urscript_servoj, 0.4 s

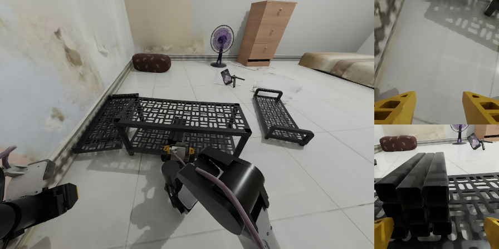R joints 44 130 48 76 51 6, 422 9 82, 99 -12 -6, -13 -99 -4, 93. L joints 37 47 45 -55 9 13, 189 330 177, 53 21 -82, 36 -93 0, 47. Camera 59 -2 547, 76 -5 -65, -4 -100 3
servoj([0.7676, 2.2624, 0.8415, 1.3332, 0.8904, 0.1046]) # right
rq_move(2) # right
servoj([0.6461, 0.8136, 0.7808, -0.9539, 0.1641, 0.2257]) # left
rq_move(128) # left

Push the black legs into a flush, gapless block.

servoj([0.7655, 2.2845, 0.8420, 1.3266, 0.8890, 0.0917]) # right
rq_move(0) # right
rq_move(129) # left
